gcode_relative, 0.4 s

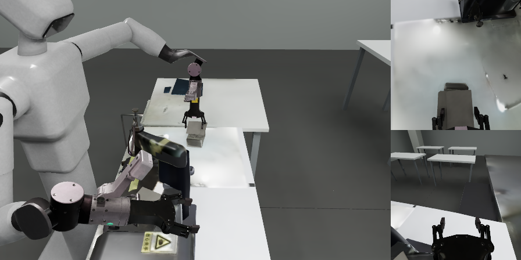R 463 -330 282, 92 26 -31, 27 -96 0, 71. L 424 372 77, -1 -33 -95, -100 3 0, 70. Camera 506 -770 790, -6 84 -54, 100 7 0

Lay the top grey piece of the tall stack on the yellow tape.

T2 G91 G1 X0.0 Y0.0 Z0.2 A0.4 B0.0 C0.4 S63.3
